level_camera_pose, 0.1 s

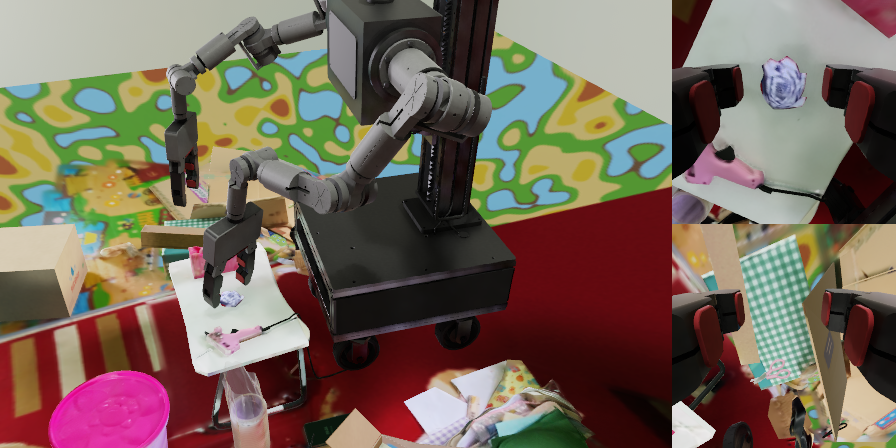R -537 1164 1899, -7 100 2, 18 -1 98, 106. L -315 1174 1380, -18 97 16, 65 0 76, 106. Base. Camera 1435, 0 56 83, 100 0 0
R366791725493600502518499598106 L421794595482597516565500576106 B500500500

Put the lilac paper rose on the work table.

L418780598481597516565500576106
